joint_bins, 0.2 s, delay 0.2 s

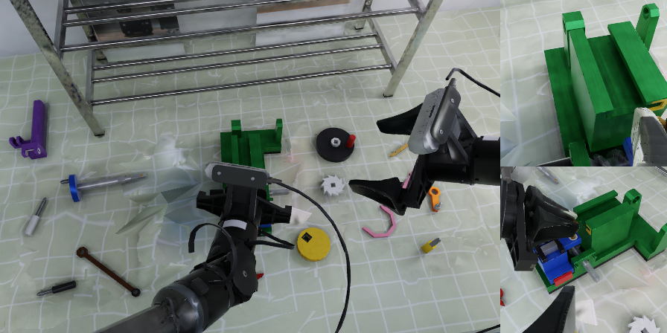R joints 0 78 -54 64 49 -90, 335 -149 216, 49 65 -58, 81 -59 3, 100. L joints -49 103 -51 -62 -31 40, 372 19 106, 82 -27 -50, -31 -95 0, 13. Camera 92 59 676, 47 -7 -88, -14 -99 0

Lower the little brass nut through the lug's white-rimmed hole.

128 128 128 128 128 128 254 128 128 128 128 128 128 0
